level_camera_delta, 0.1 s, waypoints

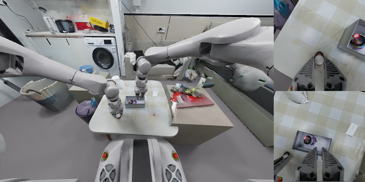R 25 508 479, -3 99 12, 97 0 25, 21. L -159 586 357, -6 99 12, 90 0 43, 40. Base. Camera 603, 0 66 75, 100 0 0

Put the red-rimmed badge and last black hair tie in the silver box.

R518490483500501499507 L499500500500500500496 B499500500
